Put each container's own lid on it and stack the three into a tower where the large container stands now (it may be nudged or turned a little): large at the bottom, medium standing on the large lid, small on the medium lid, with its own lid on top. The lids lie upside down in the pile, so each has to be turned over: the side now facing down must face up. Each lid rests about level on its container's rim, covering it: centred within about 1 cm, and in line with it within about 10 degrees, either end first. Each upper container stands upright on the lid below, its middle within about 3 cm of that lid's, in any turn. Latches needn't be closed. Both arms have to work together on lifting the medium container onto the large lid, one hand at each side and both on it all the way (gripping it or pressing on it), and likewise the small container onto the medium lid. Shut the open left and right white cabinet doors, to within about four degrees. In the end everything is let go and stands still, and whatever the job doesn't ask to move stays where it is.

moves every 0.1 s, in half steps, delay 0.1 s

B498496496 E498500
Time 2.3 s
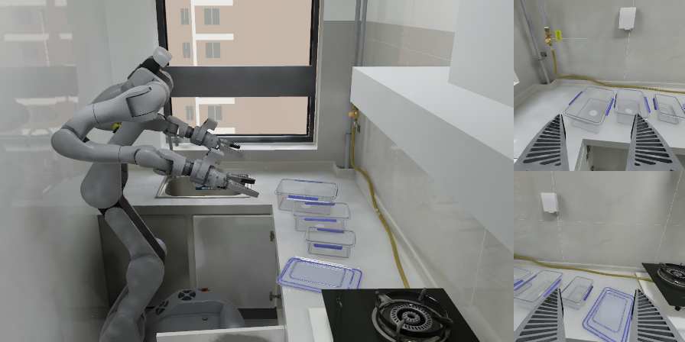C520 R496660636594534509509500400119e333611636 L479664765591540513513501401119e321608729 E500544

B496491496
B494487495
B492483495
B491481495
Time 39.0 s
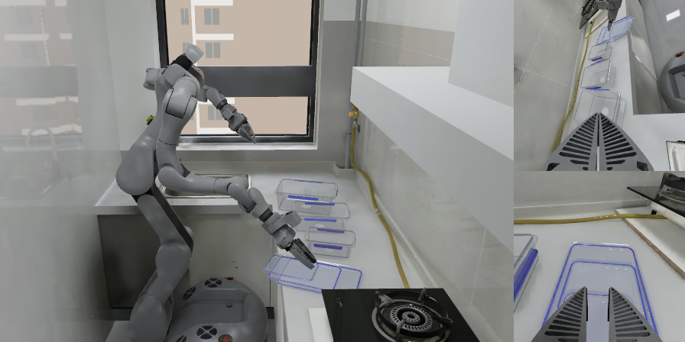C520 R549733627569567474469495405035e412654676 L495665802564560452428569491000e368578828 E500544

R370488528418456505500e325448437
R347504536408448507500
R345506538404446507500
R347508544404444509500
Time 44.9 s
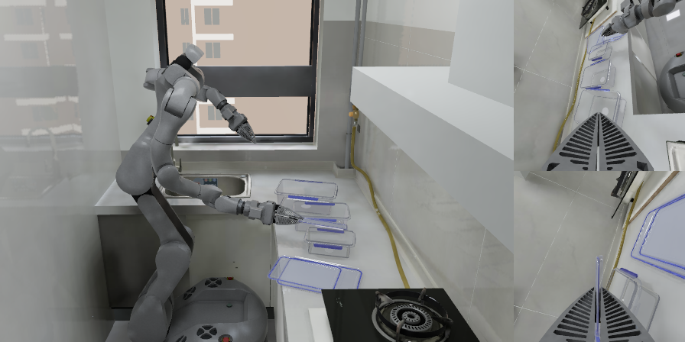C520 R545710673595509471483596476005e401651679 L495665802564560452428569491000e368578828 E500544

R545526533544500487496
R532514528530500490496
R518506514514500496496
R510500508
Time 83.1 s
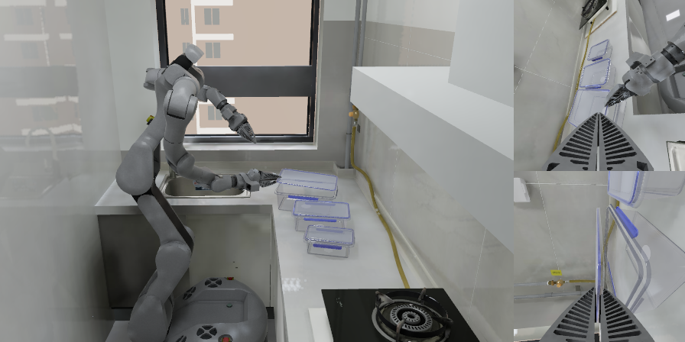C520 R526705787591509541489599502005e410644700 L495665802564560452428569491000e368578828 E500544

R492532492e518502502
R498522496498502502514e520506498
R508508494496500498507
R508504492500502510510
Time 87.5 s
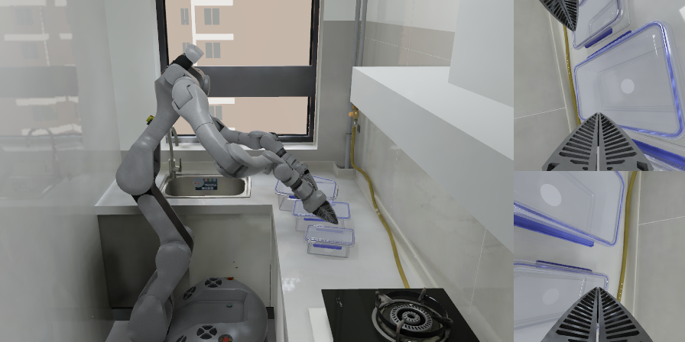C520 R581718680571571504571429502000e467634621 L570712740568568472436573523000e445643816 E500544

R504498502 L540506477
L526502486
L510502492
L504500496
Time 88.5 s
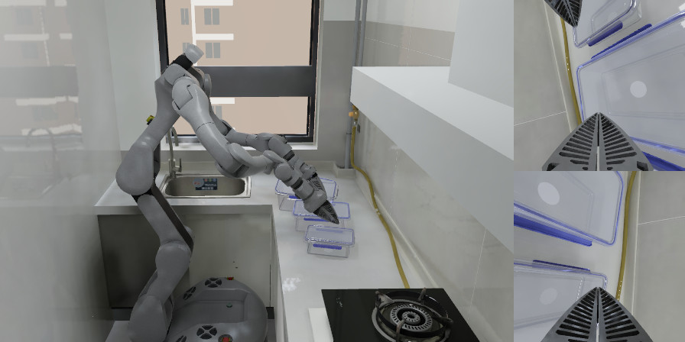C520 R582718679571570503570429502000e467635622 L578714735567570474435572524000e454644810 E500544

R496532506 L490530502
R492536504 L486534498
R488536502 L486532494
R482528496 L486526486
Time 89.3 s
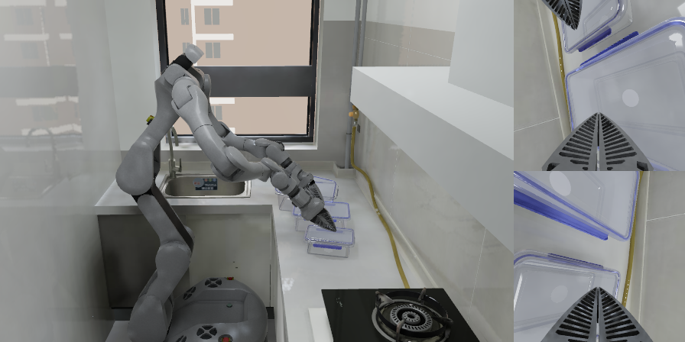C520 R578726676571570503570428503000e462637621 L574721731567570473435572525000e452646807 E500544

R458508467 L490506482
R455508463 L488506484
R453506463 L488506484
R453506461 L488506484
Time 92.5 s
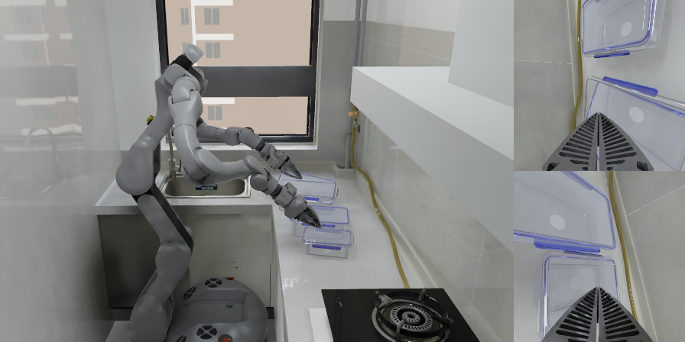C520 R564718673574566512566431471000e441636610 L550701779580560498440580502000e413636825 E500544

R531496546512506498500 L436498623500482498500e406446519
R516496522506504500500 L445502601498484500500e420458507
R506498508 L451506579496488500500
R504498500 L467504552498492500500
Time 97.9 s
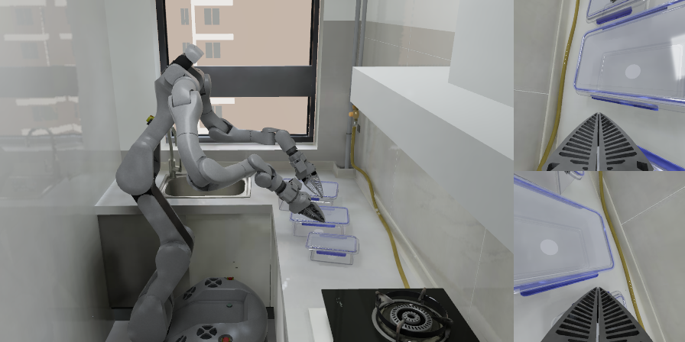C520 R568717683575565512564432464000e442645621 L575716745556577469418558495000e453643812 E500544

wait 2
R502508502 L500508496
R504514504 L502516494
R508532512 L506534490
R514546518 L510548486
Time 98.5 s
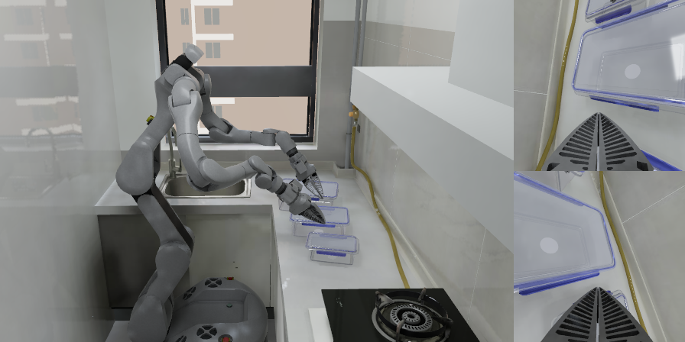C520 R568721683575565512564432464000e443646623 L576719744556577469418558495000e454643811 E500544

R522556522 L512560480
R526562524 L514566478
R526560528 L514564480
R524554528 L514560480
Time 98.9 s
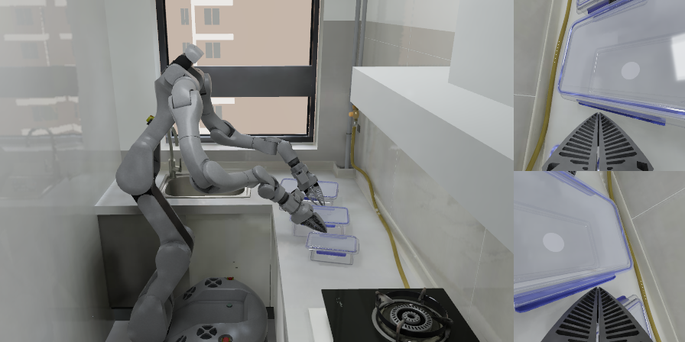C520 R572734686575565512564432464000e444649630 L578732740556577469418557495000e457644806 E500544

R520530530 L510538478
R514512530 L504516476
R512500530 L502504478
R510496530 L500502482
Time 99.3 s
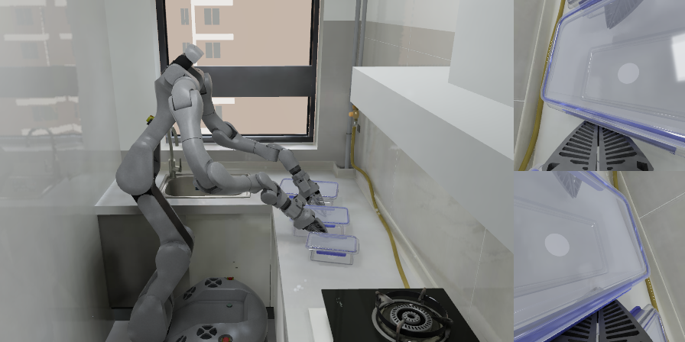C520 R574739690575565512564432464000e446651635 L579737736556577469418557495000e460645802 E500544

R508488522 L498496486
R506486516 L500492492
R504462516 L498468492
R504438516 L496446492
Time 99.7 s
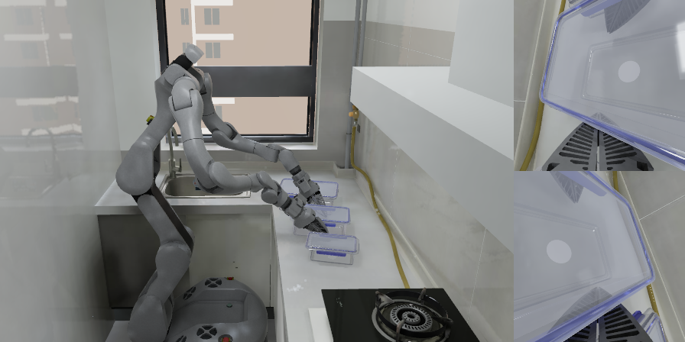C520 R574738691575565511564432464000e447651636 L579736735556577470418558495000e460645801 E500544

R506414520 L496422496
R504404522502496500500 L494410498498500502500
R506402526502494498500 L494408502
R506404528502494498500e516490488 L496412504498500500500
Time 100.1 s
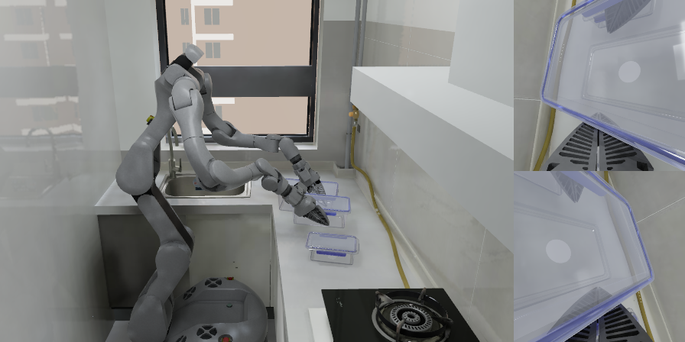C520 R574724693575565511565432465000e449649633 L579722737556578471418557494000e459644805 E500544

R505416540502494498500e522494500 L494422516498496498500
R503426552502492498500 L492432528500494498500
R503440570502488500500 L483450544500492500500
R505448582502486500500 L483458554498492500500
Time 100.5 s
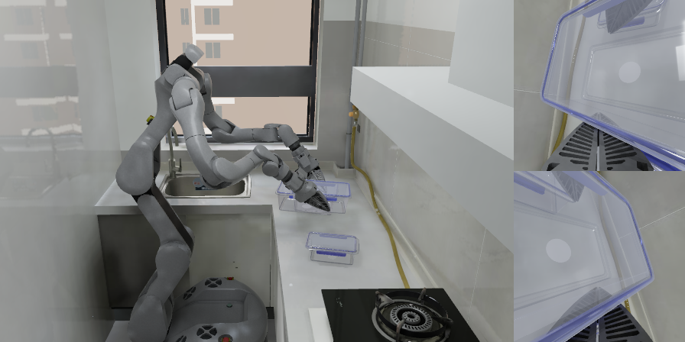C520 R575709698575565514565432467000e454647632 L578707743557577473419557491000e457643809 E500544

R505462598504484500500 L479474568500490500500
R505470606504482498500 L473486576500488502500e465482548
R504482618502480500500e531504550 L469498586498484502500e459480549
R504488630502478500500e533506560 L473502598500482500500
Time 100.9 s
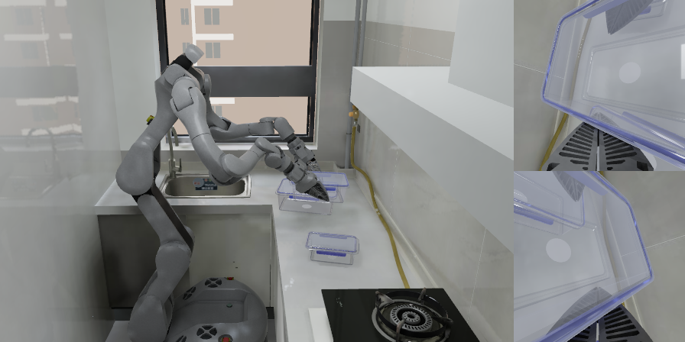C520 R576704713573565521568432473000e461646637 L575702758560577478420557483000e451641816 E500544

R500494636504478500500 L469508602500482500500
R500492636504478500500 L469510598500484502500
R502490636502478498500 L467512598500484502500
R502490634502478498500 L469510598498484502500
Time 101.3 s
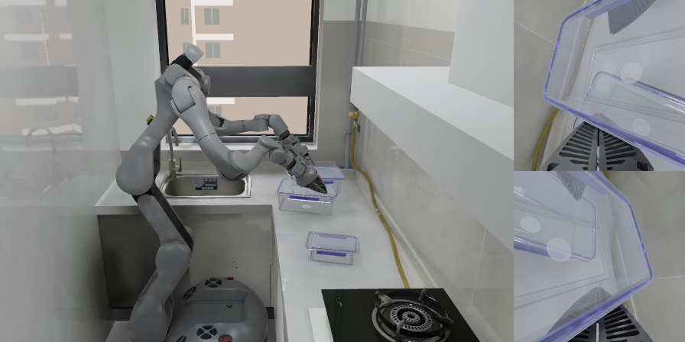C520 R577705736570565530571432482000e467647648 L571702780562577486423558473000e441638824 E500544

R500490626504478500500 L471510588498484502500e454480527
R498490616504480500500 L473510580500486500500e462482523
R495492598502484500500 L477506566500490500500
R495492582502486500500 L481508552500492502500
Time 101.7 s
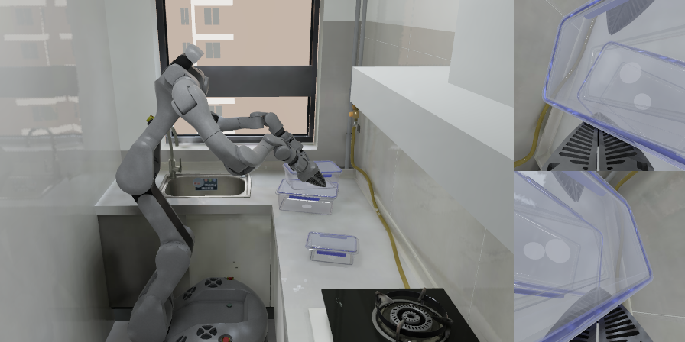C520 R578705758566565539573432491000e473645659 L566703801564577494427557463000e432635828 E500544

R495492558502490500500 L488506530
R495492542502492500500 L490504516500498500500
R494494528 L494504502
R494494520 L496502496
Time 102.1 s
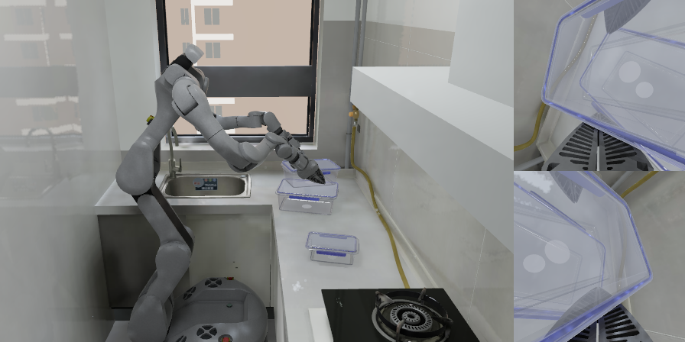C520 R579705764564565541573432493000e474644663 L564703806564577496428557462000e429634829 E500544

R494494516 L498500492
R494494516 L498500492
R494494516 L498500492
R494492516 L498500492
R494492516 L498500492
R494492516 L498500492
R494492516 L498500492
R494492514 L498500492
R494492514 L498500492
R494492514 L498500492
R494492514 L498500492
R494496516 L498504492
R492500518 L496508494
R492510522 L494518498
R490518524 L494526500
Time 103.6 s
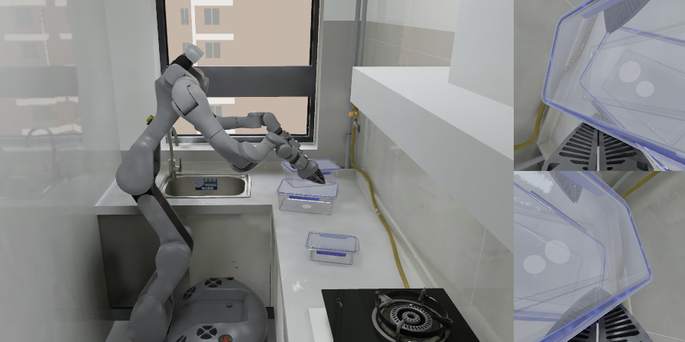C520 R579706765564565541573432494000e474644664 L564704807564577496428558462000e429634829 E500544

R488522522 L494530498
R488522518 L494528494
R490516516 L494522494
R490512514 L494518492
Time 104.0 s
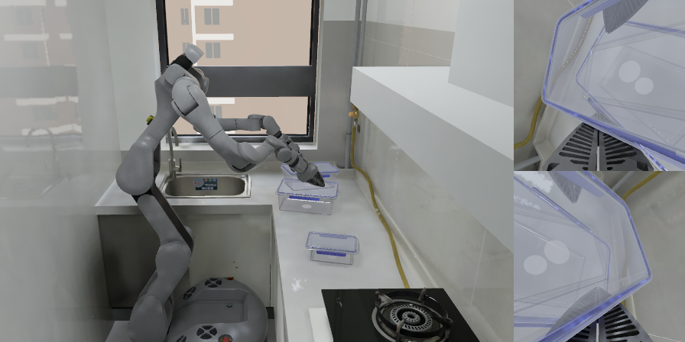C520 R578710766564564542573432494000e473644666 L564709808564577496428558462000e427634829 E500544

R494506500 L492510506
R498502486 L488506518
R507490458 L481492544
R511482438 L477480558
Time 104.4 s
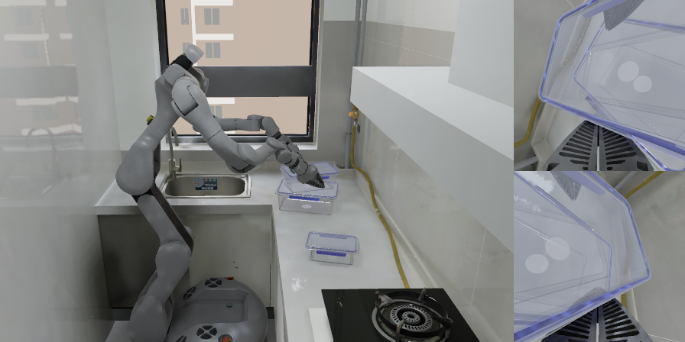C520 R578711764564564543573432494000e473645663 L563709810564577495428558462000e426633830 E500544

R503470428 L471448540
R493458426498502500500 L470418516500504502500
R487470404498508502500 L474400492500506500500
R488486388500512502500 L476402480500506500500
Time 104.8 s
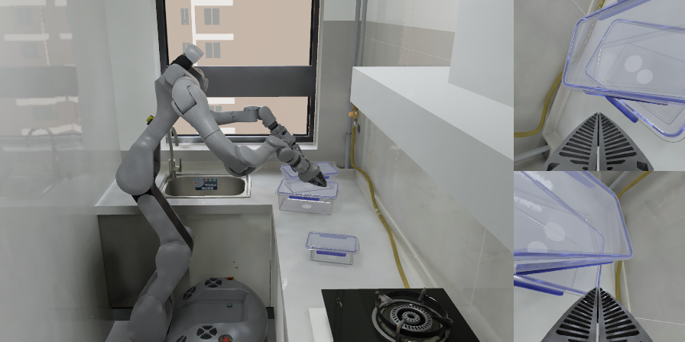C520 R579704751564564543573432493000e472644650 L559696817564576494428558462000e421628833 E500544

R484512364500514502500 L487426440500508494500
R482528350500516502500 L495448408500510488500e496486508
R482538344498518504500e425504419 L500472376498512484500e500502498
R480538350500516504500e423500427 L504486362498514482500
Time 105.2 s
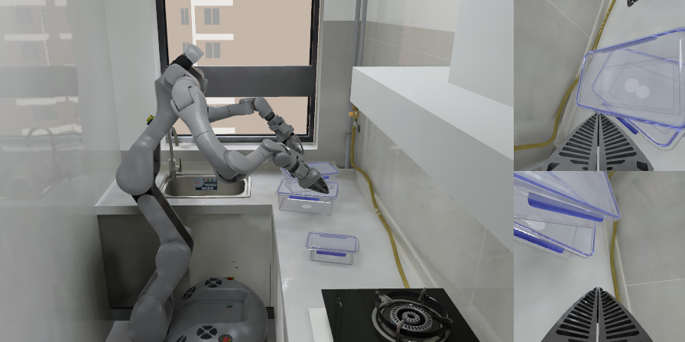C520 R578704720569564535571432484000e461644632 L557681799569572488429563468000e420627834 E500544

R474540352500516504500 L508492356498512482500
R472542352500516504500 L514490358498512482500
R474538352500516502500 L522494364498512484500
R476538352498516502500 L528504368498510486500
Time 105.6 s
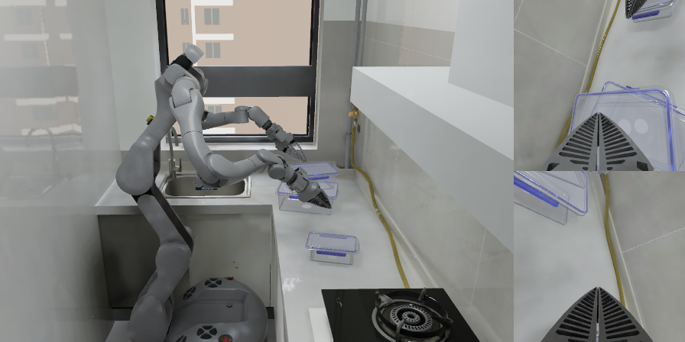C520 R576708694572564528569432475000e450642620 L558683772574565481433569473000e424632830 E500544

R474540352498514504500 L536516373498510492500
R476538354500514504500 L542526379498510496500
R478538350500516504500e445470461 L550536383498508498500
R476538350500516504500e448474469 L552544381498508502500
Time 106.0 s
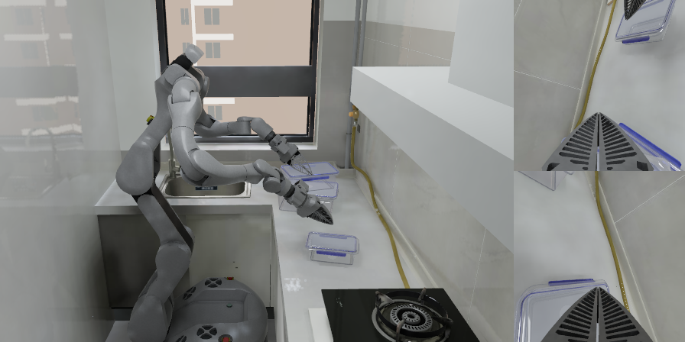C520 R574712664575563520566433467000e439635609 L562690745574562474433571478000e437641821 E500544

R470542366500516506500 L552548381498508504500
R472540376500514504500 L554548379498510502500
R483528404500510502500 L552552375498510502500
R485524426500508504500 L548554373498510504500
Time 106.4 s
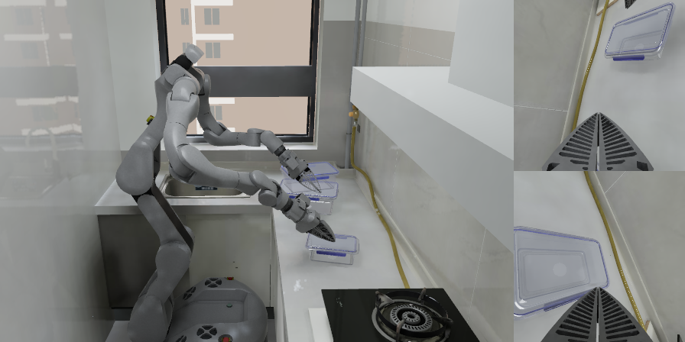C520 R571718638576564513563434460000e432630604 L570702720569564468429568483000e452647805 E500544

R491512460 L546552373496512506500
R494506482 L544550373496512506500
R498502496 L538542393498510504500
Re494508506 L531532408498508502500
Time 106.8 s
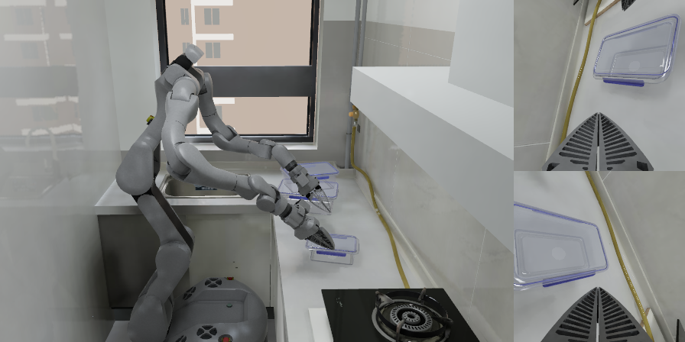C520 R570720631575565511563434458000e430628603 L578715696564567462425565487000e465647789 E500544

Re494510508 L523520438
R494508504 L515512458498504502500
R496506504 L506504480
R498502502 L504498494
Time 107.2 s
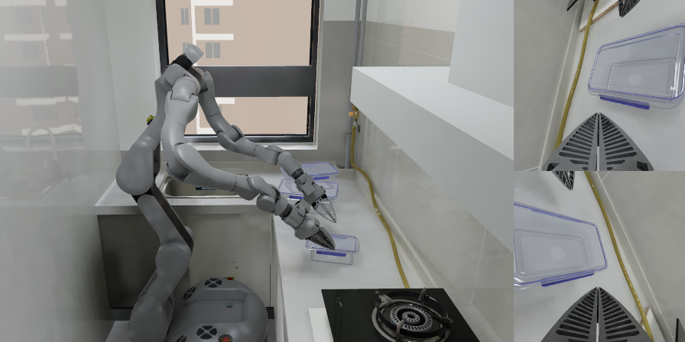C520 R570720630575565511563434458000e429629603 L581719685561567459423563489000e471644780 E500544

hold
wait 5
R504508502 L502508496
R508516504 L504516494
R516534510 L508534486
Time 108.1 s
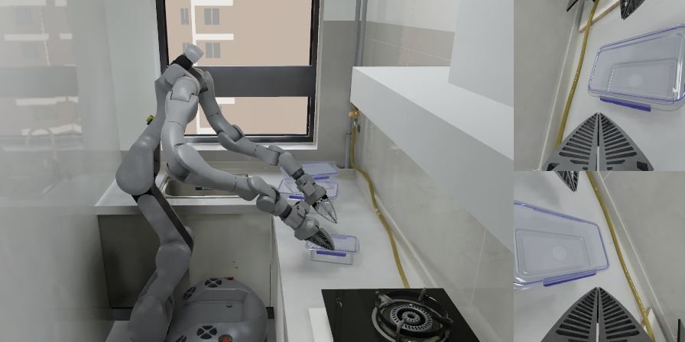C520 R569721631575566511563435458000e430631604 L582720684561567458423563489000e472644778 E500544

R526546514 L510548478
R532554520 L510560472
R536554523 L512564470
R534550524 L510560470
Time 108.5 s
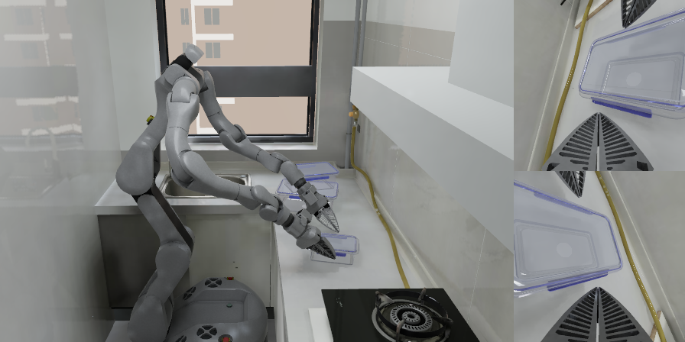C520 R572733633574566510564435459000e433637611 L584731680561567459423563489000e475641772 E500544

R534546522 L508554470
R528528524 L504534470
R522510526 L500514470
R516498524 L498502472
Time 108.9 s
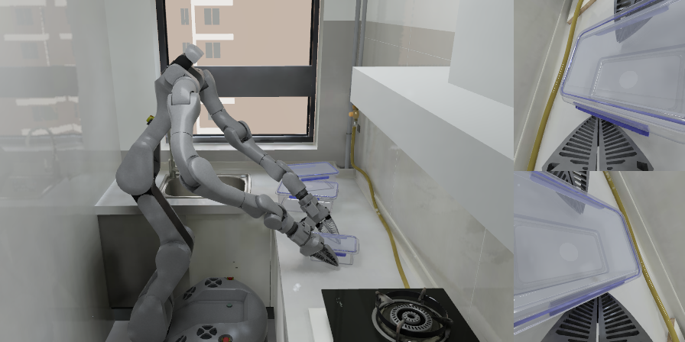C520 R576742637574566511564435458000e438643618 L585740675561567459423563489000e481635761 E500544

R512498518 L496498476
R510494510 L498496484
R508492510 L498494490
R506484514 L496486494500500498500
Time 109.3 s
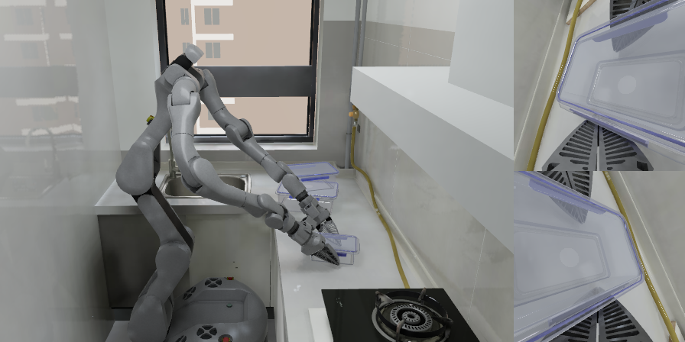C520 R577742639575566510563435458000e439644619 L586740673562567459424563489000e482632758 E500544

R506476518 L494480498
R504462522502496498500 L488470502
R500454526 L486462506498500502500
R500434534502496500500 L486442514e479528558
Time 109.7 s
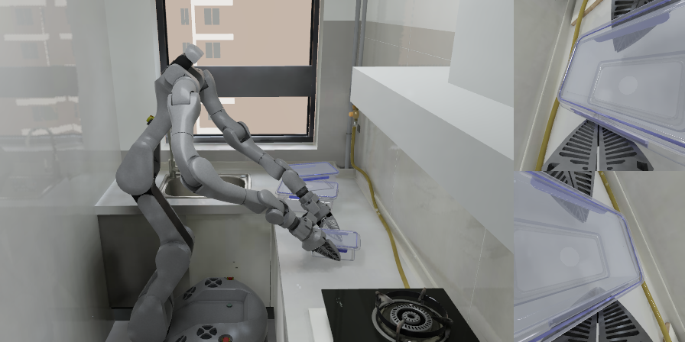C520 R578737640575565510563434459000e438643618 L586735675563567460424564489000e479637763 E500544

R499418542502494500500 L486424522498498502500e483524562
R499410550502494500500e492484480 L488414530500496500500
R497410552502494500500e494486484 L484414532
R495420566502490500500 L479422544498496500500
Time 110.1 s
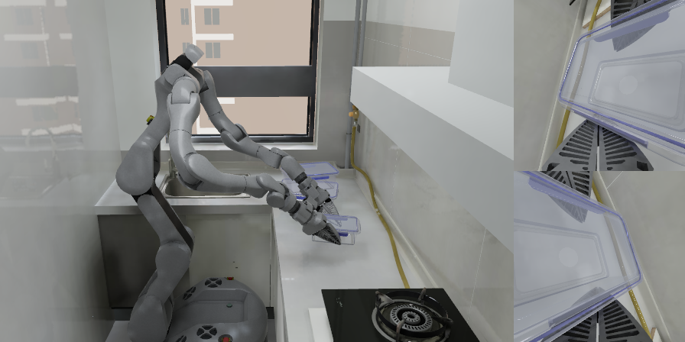C520 R578721647575565511564434460000e437640613 L586719681564567462425564486000e476641774 E500544

R497424576502488500500 L479428554498494502500
R501428592502488498500 L479438572498492502500
R502432606502486498500 L481442584500490500500
R500440616504484500500 L477450594500488500500
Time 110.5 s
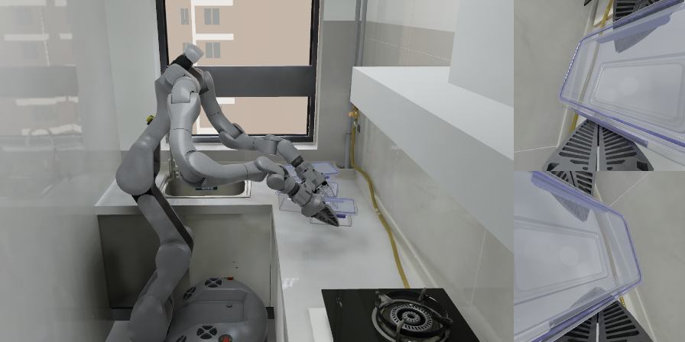C520 R577706662574566516567434465000e441638613 L583704697566567466425564481000e471643787 E500544

R502438620504484498500 L477452598500488500500
R502440622504484498500 L477454598500490500500
R502440622504484500500 L477454600500490500500
R502438624504484500500 L479452600500488500500
